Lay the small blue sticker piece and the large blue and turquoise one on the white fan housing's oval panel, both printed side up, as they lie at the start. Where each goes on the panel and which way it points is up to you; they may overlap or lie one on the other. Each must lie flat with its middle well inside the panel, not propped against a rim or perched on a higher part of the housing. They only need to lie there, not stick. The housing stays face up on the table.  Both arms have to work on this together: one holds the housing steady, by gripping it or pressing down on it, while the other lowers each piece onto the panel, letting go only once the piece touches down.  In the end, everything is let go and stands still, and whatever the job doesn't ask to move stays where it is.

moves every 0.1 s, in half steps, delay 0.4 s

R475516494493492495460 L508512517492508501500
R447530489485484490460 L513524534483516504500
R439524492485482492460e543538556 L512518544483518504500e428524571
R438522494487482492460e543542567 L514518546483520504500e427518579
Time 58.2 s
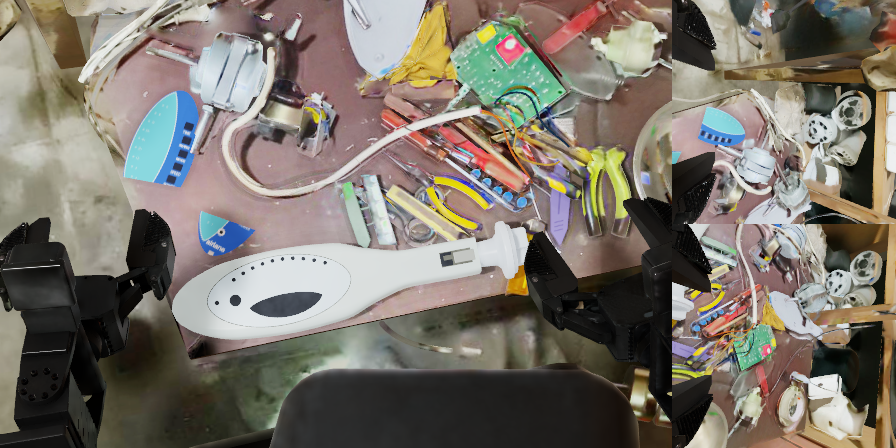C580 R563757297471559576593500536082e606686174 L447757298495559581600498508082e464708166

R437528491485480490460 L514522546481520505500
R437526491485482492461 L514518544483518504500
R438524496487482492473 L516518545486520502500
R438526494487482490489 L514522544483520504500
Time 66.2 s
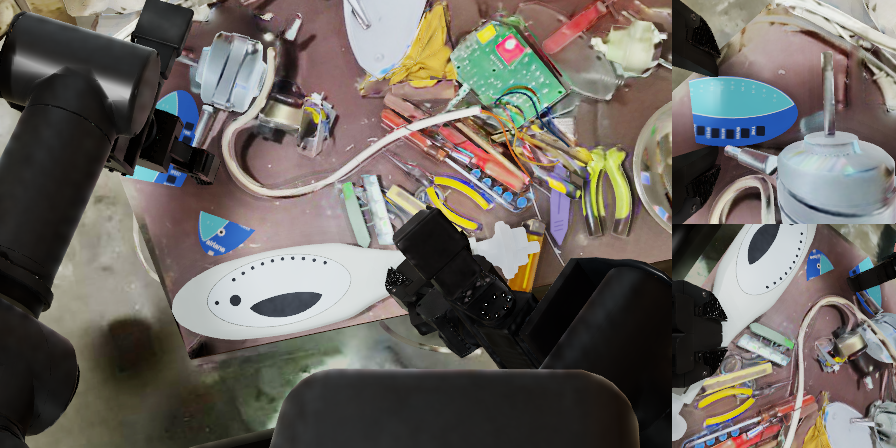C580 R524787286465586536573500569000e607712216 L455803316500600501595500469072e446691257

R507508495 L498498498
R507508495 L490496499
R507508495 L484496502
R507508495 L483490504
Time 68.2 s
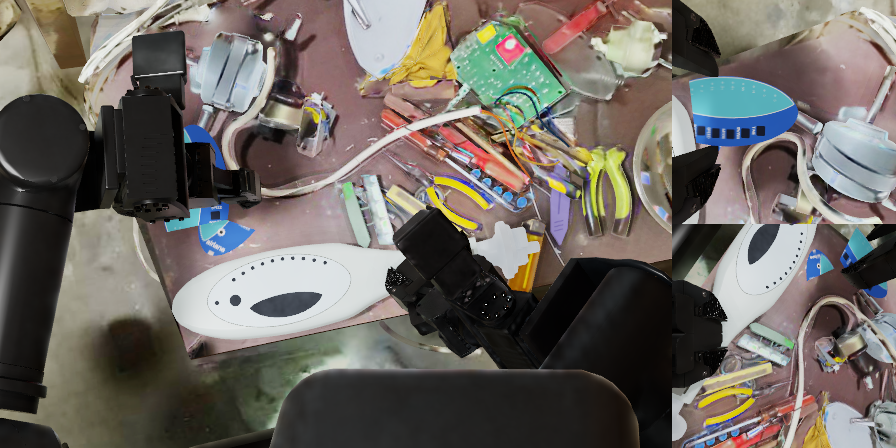C580 R524787286465586536573500569000e607712216 L468788301502600500599498510072e441705236

R507508495 L540502461499480496500e490510454
R507508495 L530504456496480499500
R507508495 L538500455498470500500
R507508495 L536504460498480498500
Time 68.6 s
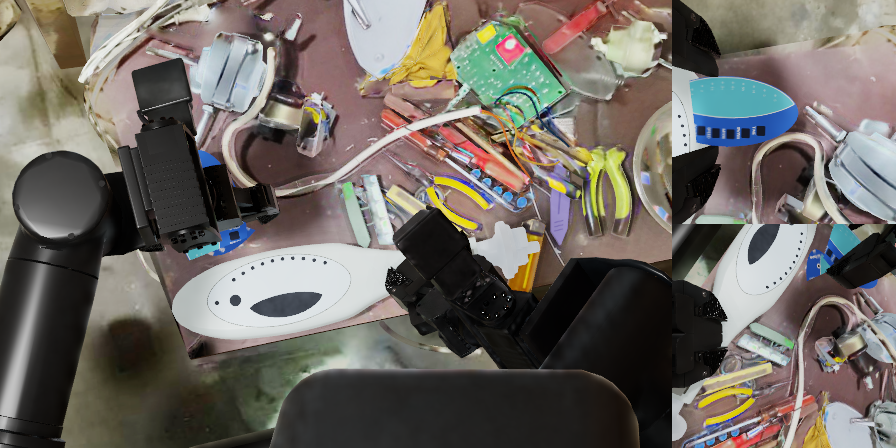C580 R524787286465586536573500569000e607712216 L474789294502600500596498529072e443710226

R507508495 L529504466498482498500e495504465
R507508495 L526500469500478498500e491500464
R507508495 L531502462500482498500
R507508495 L522502473500488500500
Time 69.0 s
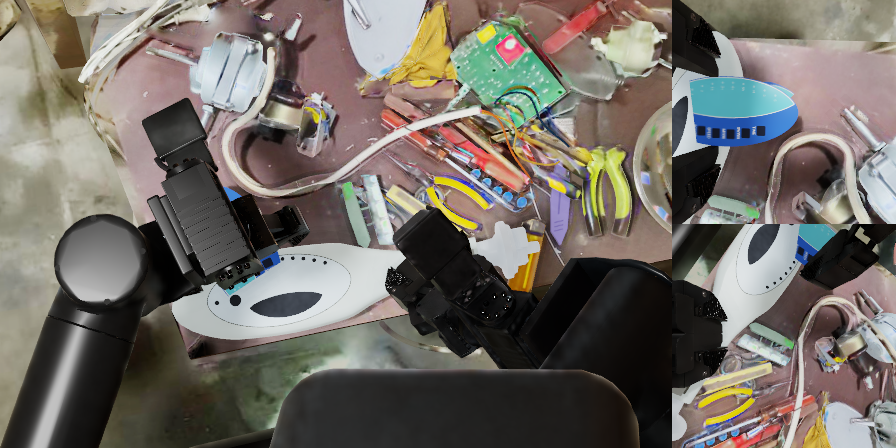C580 R524787286465586536573500569000e607712216 L482789285503600499589497545072e444713215

R507508495 L517504480498490500500
R507508495 L514506486498490500500e491498491
R507508495 L512508486500492500500e485496494
R507508495 L508506489500496500500
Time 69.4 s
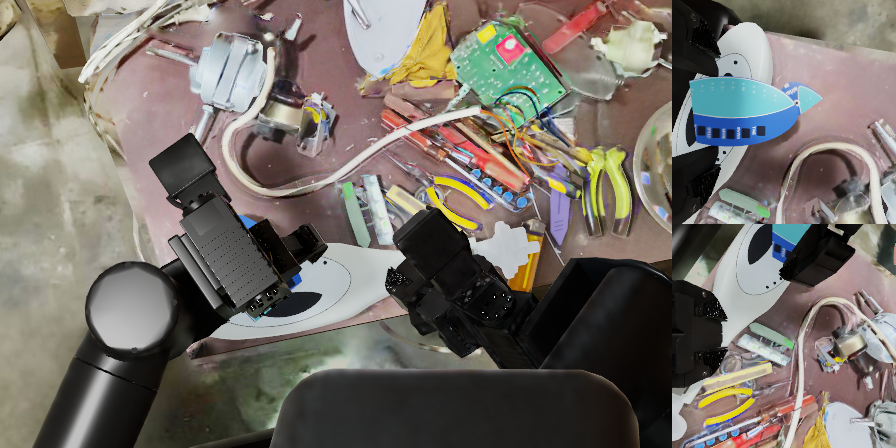C580 R524787286465586536573500569000e607712216 L487790280505600500582497557072e445714208

R507508495 L508506489500494500500
R507508495 L510506489500494500500
R507508495 L512506489500494498500
R507508495 L509504493e488496498
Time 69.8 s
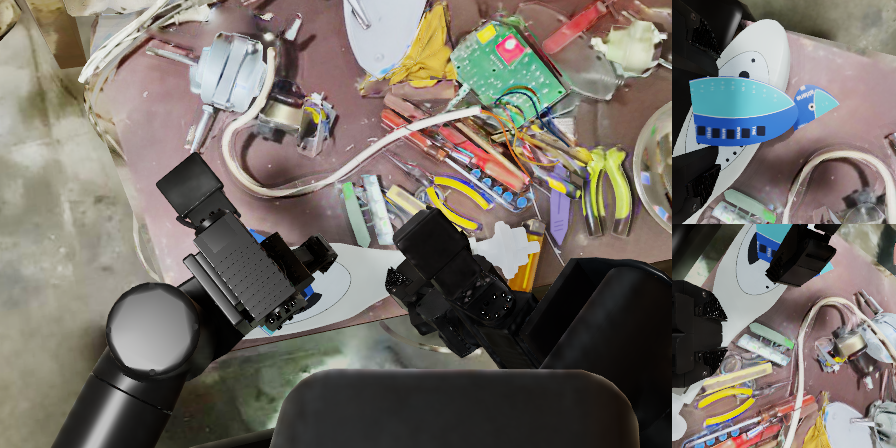C580 R524787286465586536573500569000e607712216 L490791277505600499578497562072e445714205

R507508495 L505502497e485496504
R507508495 L498498500
R507508495
R507508495
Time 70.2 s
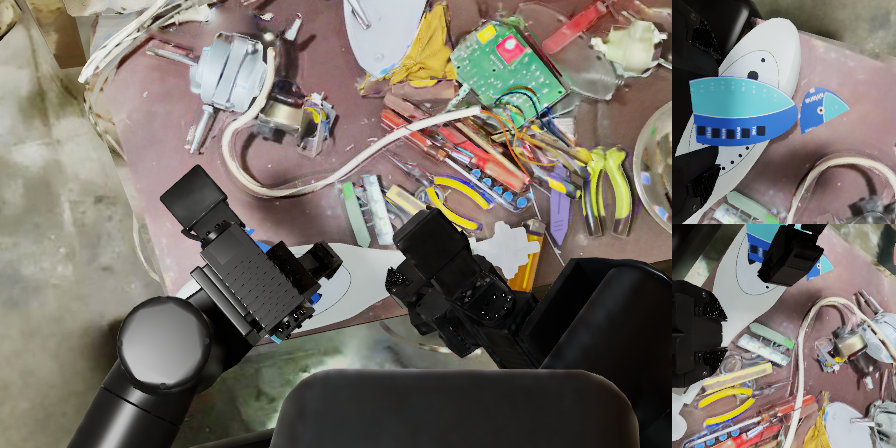C580 R524787286465586536573500569000e607712216 L492792275505600499576497565072e446715204

R507508495
R507508495
R507508495
R507508495
R507508495 L500502500
R507508495 L500506500
R507508495 L500508500
R507508495 L498508500
R507508495 L500506500e486496510
R507508495 L500508500e484494512
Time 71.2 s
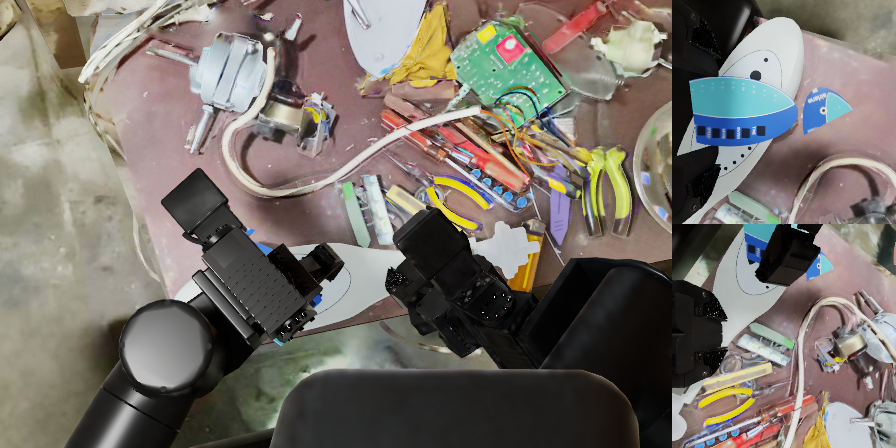C580 R524787286465586536573500569000e607712216 L492793274506600499576496565072e444714204

R507508495 L498508498
R507508495 L500500500
R507508495
R507508495
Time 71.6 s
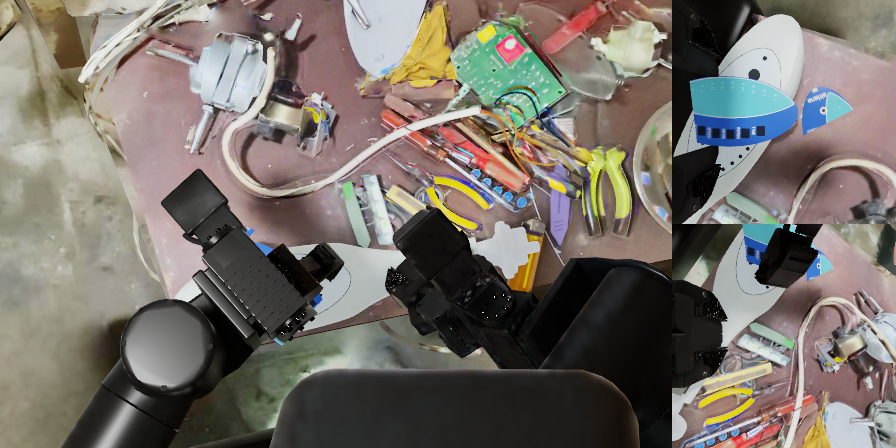C580 R524787286465586536573500569000e607712216 L492794275506600500575496566072e443714205

R507508495
R507508495
R507508495 L499502494
R507508495 L500502488
R507508495 L499502490
R507508495 L499504494
R507508495 L498504498500500500514e487494504
R507508495 L498502498500500500511e487494504
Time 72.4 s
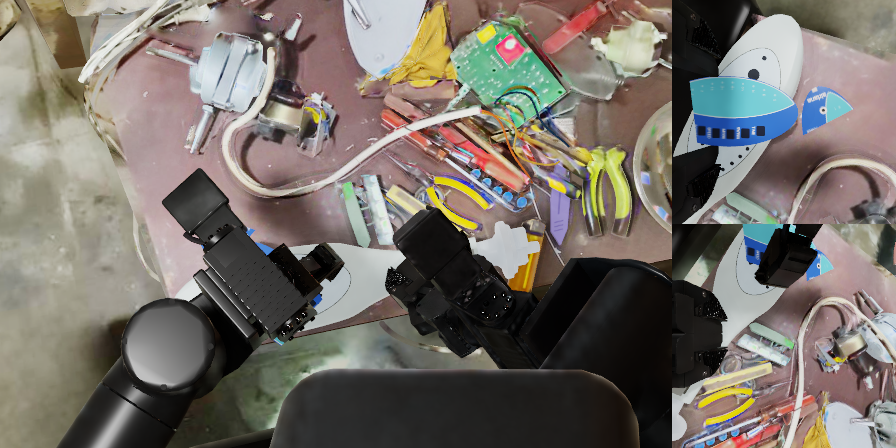C580 R524787286465586536573500569000e607712216 L492794274505600499576496565072e442713205

R507508495 L498502498500502500508
R507508495 L500500500502500500505
R507508495
R507508495
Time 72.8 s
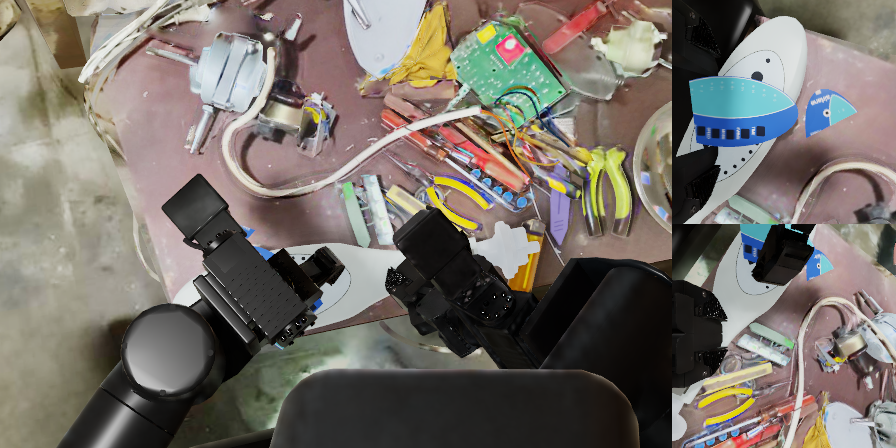C580 R524787286465586536573500569000e607712216 L492794273506600499575496566075e441713205

R507508495
R507508495
R507508495 L492484515500514500500
R507508495 L483468532500528502500
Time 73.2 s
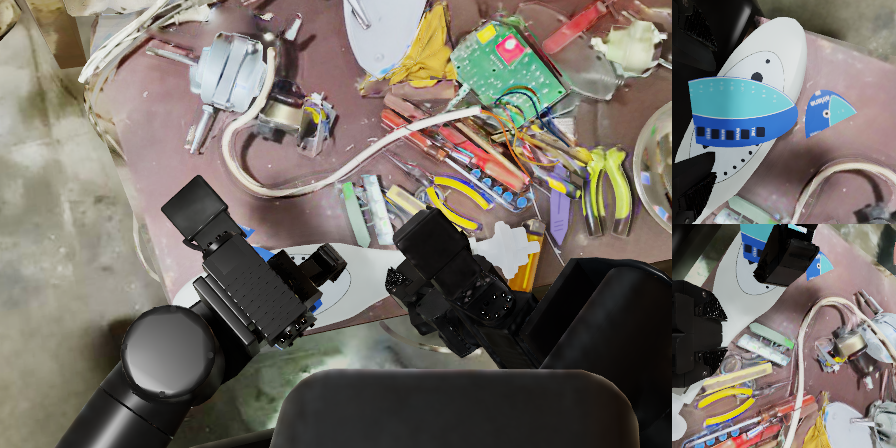C580 R524787286465586536573500569000e607712216 L492794273506600500575496566082e440712206

R507508495 L467474550503534505500
R507506495 L458492553503538505500
R507508495 L453500550501540504492e463464578
R507508495 L452498554501538504492e465460580
R507508495 L450496554503538506493
R507508495 L452496552503540505500
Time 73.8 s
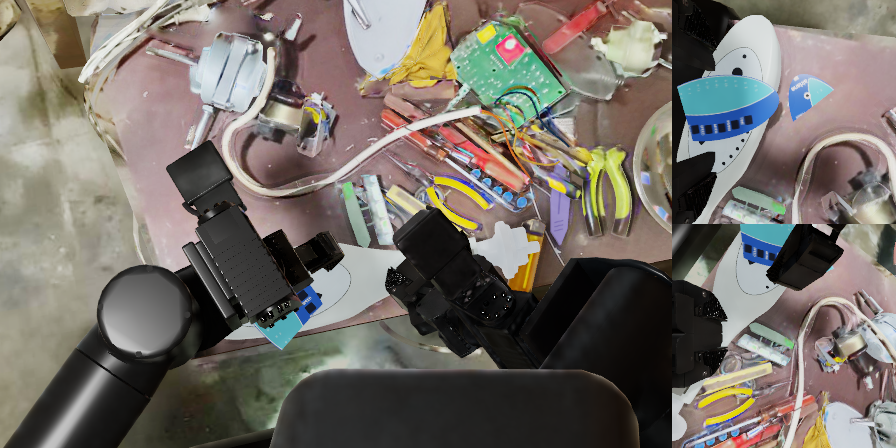C580 R524787286465586536573500569000e607712216 L489790279504600499587496548082e436710214

R507508495 L457512547501534504500
R507508495 L464522541501524504500
R507508495 L482518526502514502500
R507508495 L492520513
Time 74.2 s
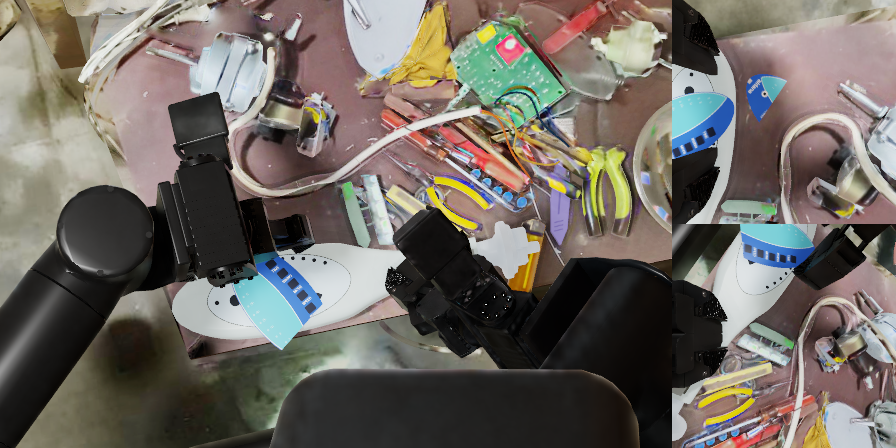C580 R524787286465586536573500569000e607712216 L480790288502600499598498521074e431703228

R507508495 L499526504
R507508495 L500526500
R507508495 L500520500
R507508495 L502514502
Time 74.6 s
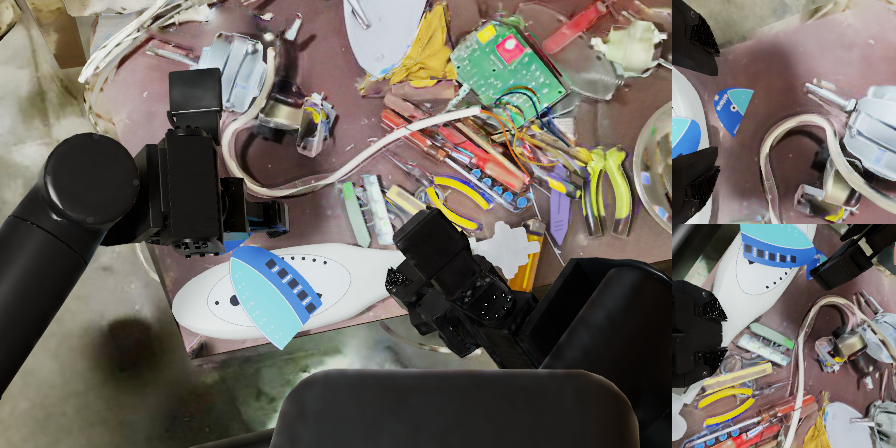C580 R524787286465586536573500569000e607712216 L474794295500600501600500506074e431699237

R507508495 L502514502
R507508495 L502514502
R507508495 L500514502
R507508495 L500512502
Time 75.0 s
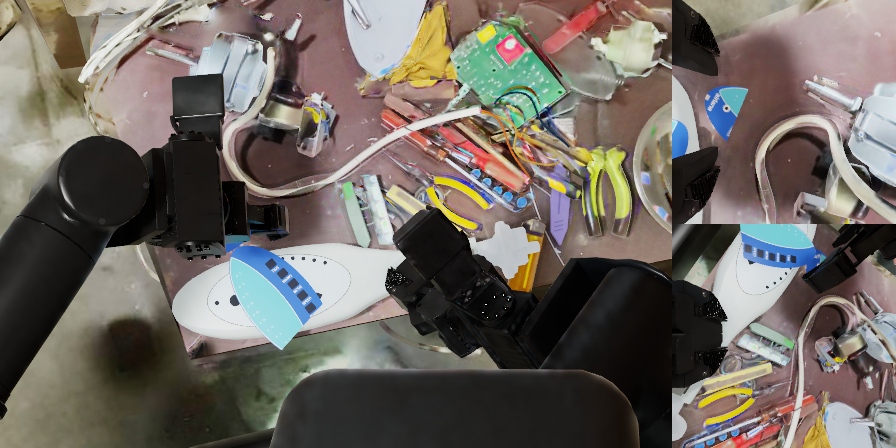C580 R524787286465586536573500569000e607712216 L474799295500600500600500506074e433700238

R507508495 L500506502
R507508495
R507508495
R507508495
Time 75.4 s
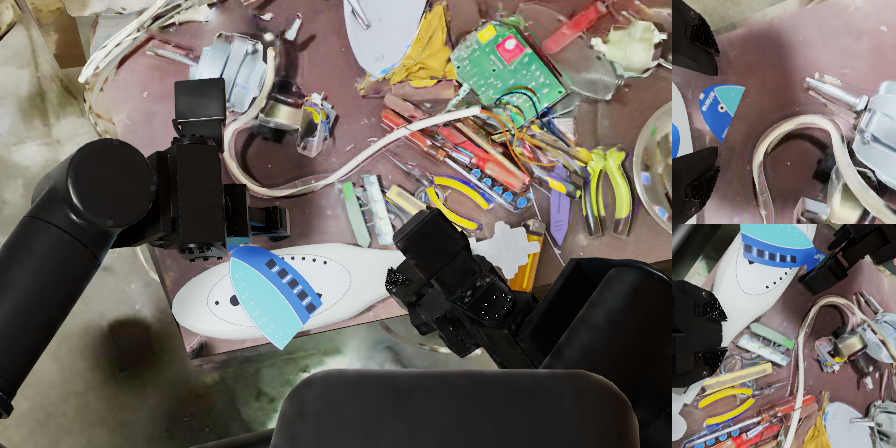C580 R524787286465586536573500569000e607712216 L474802295500600500600500506074e434700238

R507508495
R507508495
R507508495
R507508495
R507508495 L502502500498498502500
R507508495 L504504501498496502500
R507508495 L506504501
R507508495 L502504498
R507508495 L500506498
R507508495 L500506498
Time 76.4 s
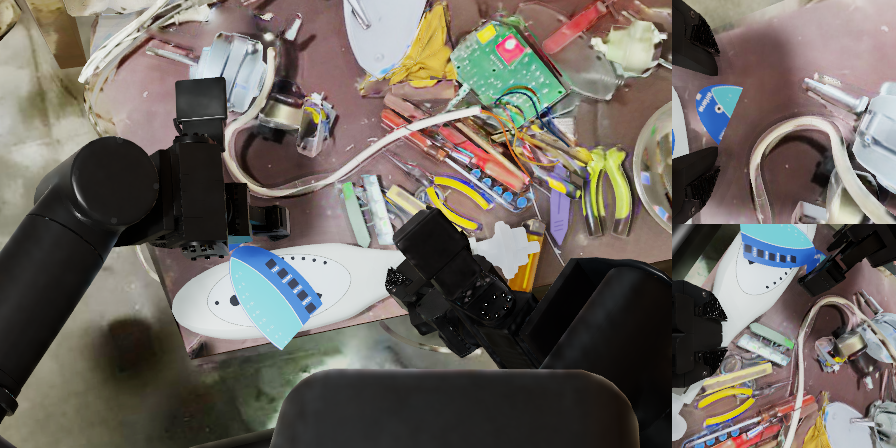C580 R524787286465586536573500569000e607712216 L474803295499600500600501507074e435700239

R507508495 L500506498
R507508495 L500500500
R507508495
R507508495
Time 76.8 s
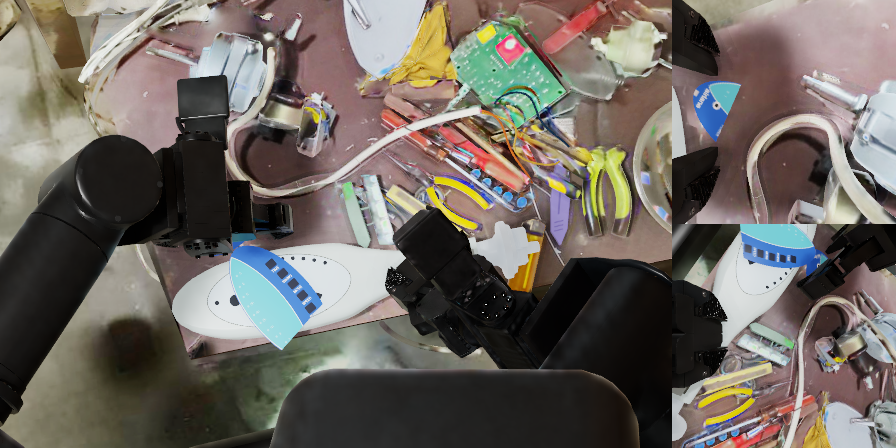C580 R524787286465586536573500569000e607712216 L475803296500600500600500508074e436701239

R507508495
R507508495 L500498498500500500494
R507508495 L501496496500500500494
R507508495 L500496498500500498492
R507508495 L498496498500500498494
R507508495 L498498498500500500493
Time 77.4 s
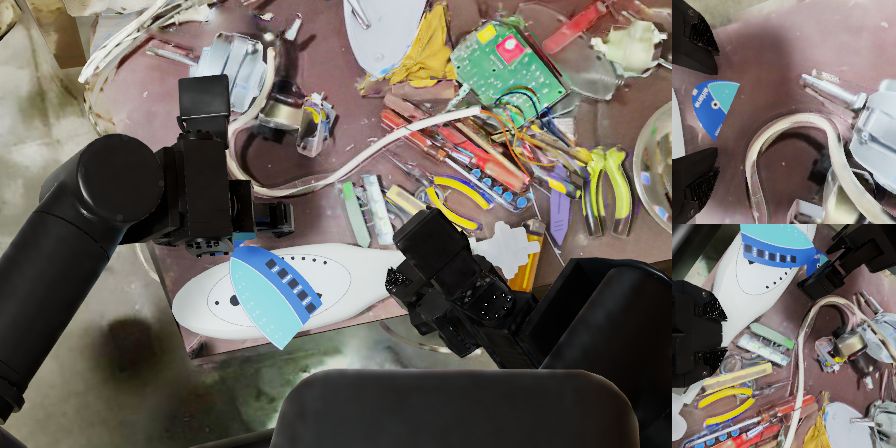C580 R524787286465586536573500569000e607712216 L475803296500600500600501508075e436701239

R507508495 L500498498500500500494
R507508495 L500498498500500500493
R507508495 L501500496500500500494
R507506495 L501502496498500500495
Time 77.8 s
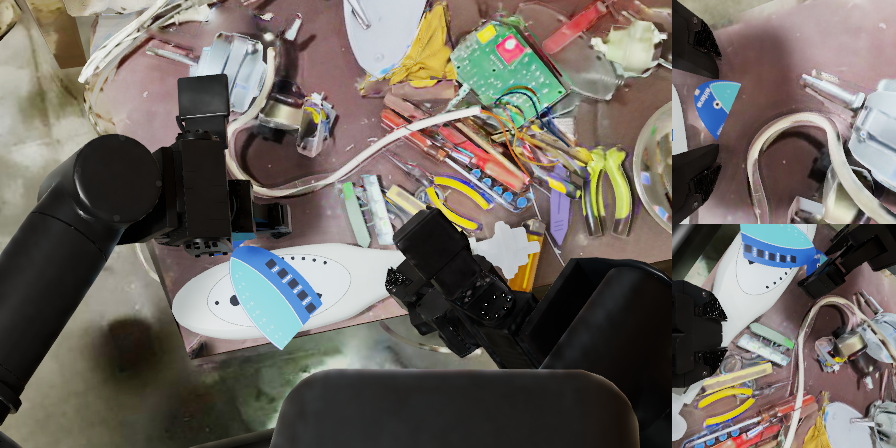C580 R524787286465586536573500569000e607712216 L475802296500600500600500507068e436701239

R507508495 L501502496
R507508495 L501502496
R507508495 L501502496
R507508495 L501502496500500500490
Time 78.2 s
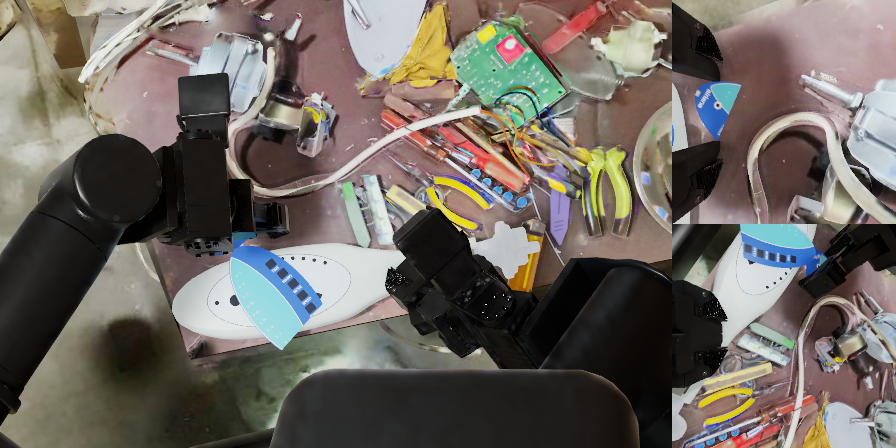C580 R524787286465586536573500569000e607712216 L475802296500600500600500507064e435700239

R507508495 L501502496
R507508495 L499502496500500500504
R507508495 L499502496
R507508495 L499502496
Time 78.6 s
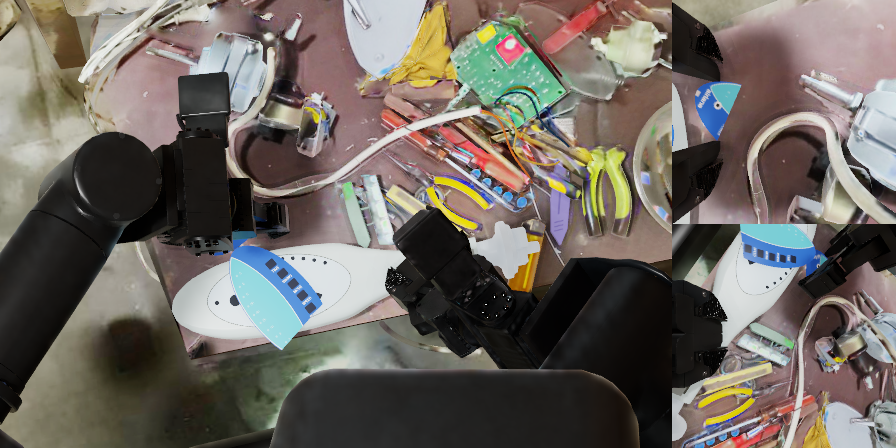C580 R524787286465586536573500569000e607712216 L475802296500600500600500507064e436700239

R507508495 L498502498500500500490
R507508495
R507508495 L498502498500500500504
R507508495
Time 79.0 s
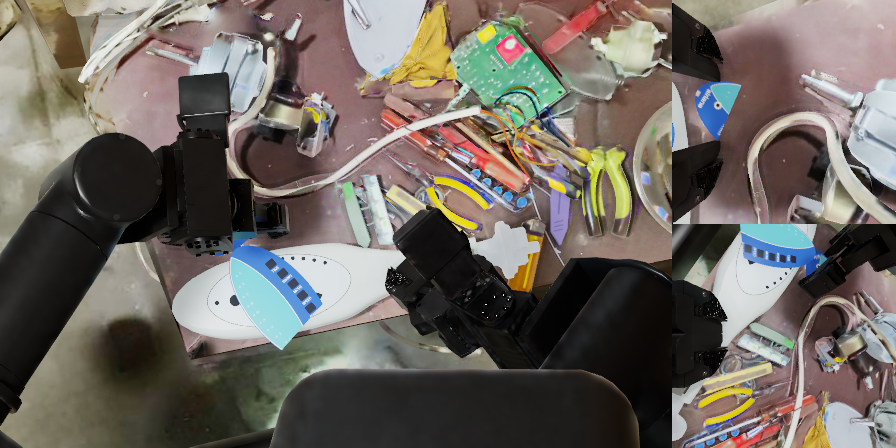C580 R524787286465586536573500569000e607712216 L475802296500600500600500507063e436700239

R507508495 L498502498500500500490
R507508495 L498500498
R507508495 L498498498500500500504
R507508495 L498490502
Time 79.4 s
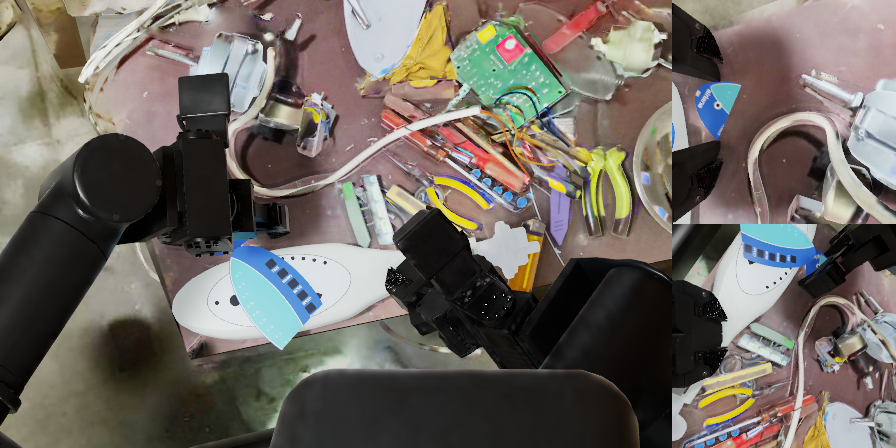C580 R524787286465586536573500569000e607712216 L475802296500600500600500507063e435700239

R507508495 L497480506500498500490
R507508495 L499454508
R507508495 L499434506500500498504
R507508495 L513438494
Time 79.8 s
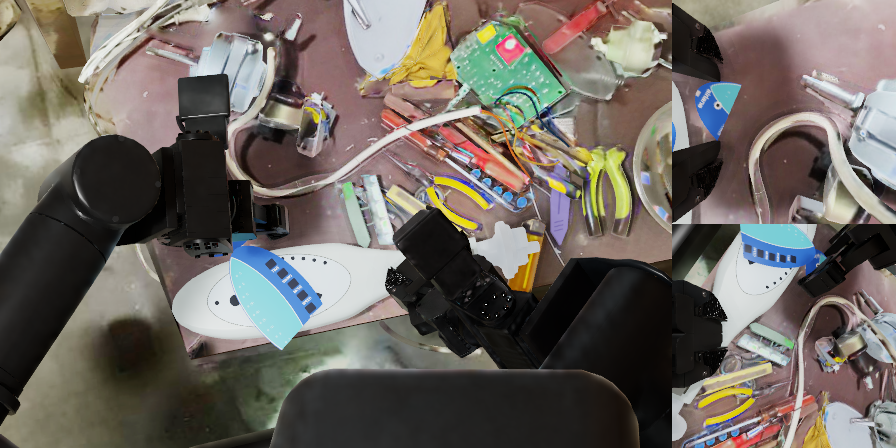C580 R524787286465586536573500569000e607712216 L475802295500600500600500507063e435700239

R507508495 L523448483501500496490
R507508495 L539476463
R507508495 L542496455499500496504
R507508495 L531502466
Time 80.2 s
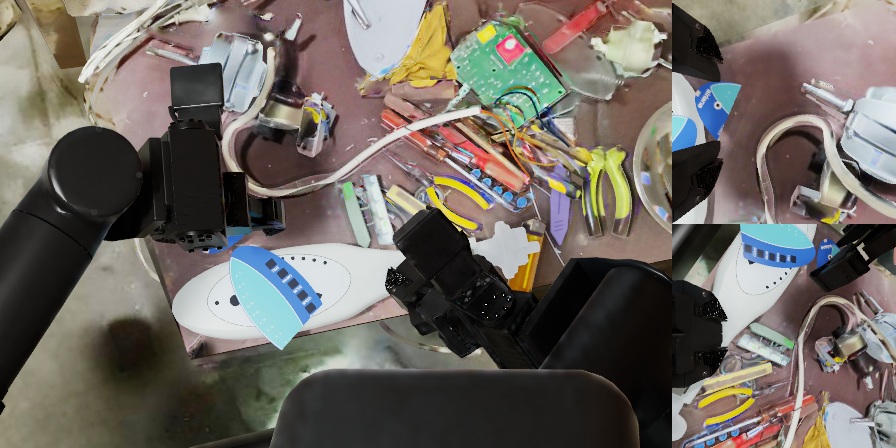C580 R524787286465586536573500569000e607712216 L474792295499600499600501508063e432700237

R507508495 L524500473496500497490
R507508495 L526500473
R507508495 L530502470498500498504
R507508495 L523500479e492496499
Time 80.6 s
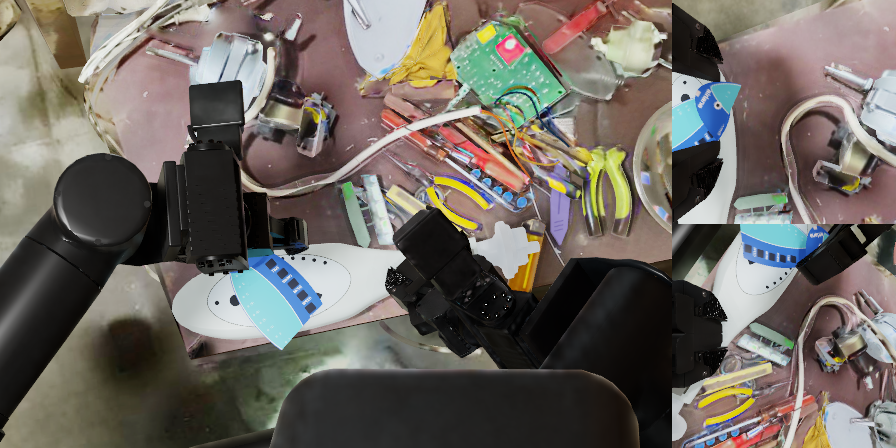C580 R524787286465586536573500569000e607712216 L481788289502600499600498508063e431701232

R507508495 L516502486500502498490e490492503
R507508495 L511504491
R507508495 L511506491500500500504
R507508495 L512506489
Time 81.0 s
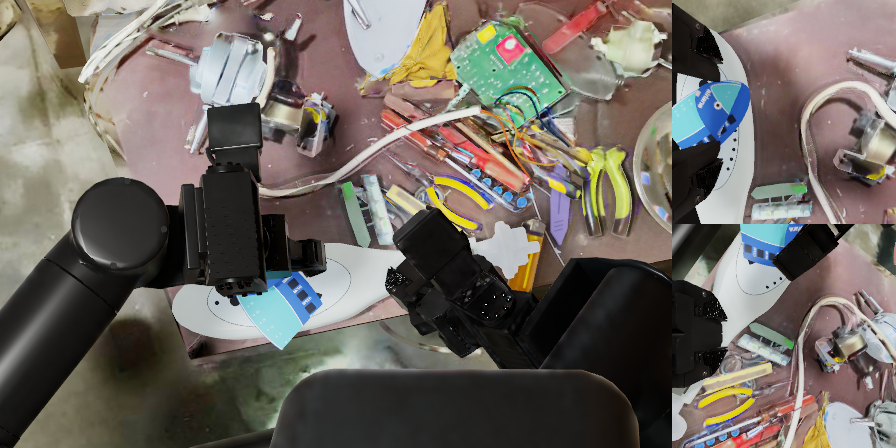C580 R524787286465586536573500569000e607712216 L486789283503600497600497508063e431703229

R507508495 L514504490500500498490
R507508495 L513504492e495494505
R507508495 L511504491500500498504e493492507
R507508495 L505500497
